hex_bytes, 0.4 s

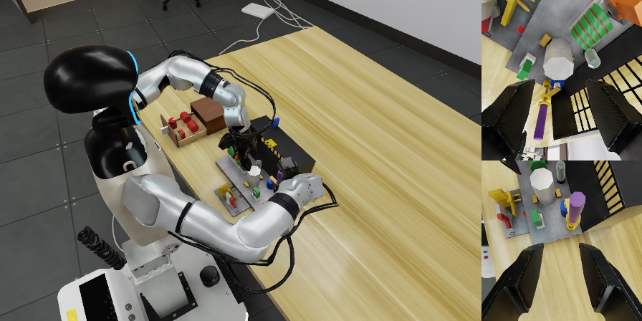R 111 669 476, -20 80 56, 94 0 34, 37. L 30 684 580, 25 97 -7, 26 0 96, 49. Camera 790, 0 76 65, 100 0 0

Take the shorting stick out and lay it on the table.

87686F85A7B28EF88297080080080080380280F5C9
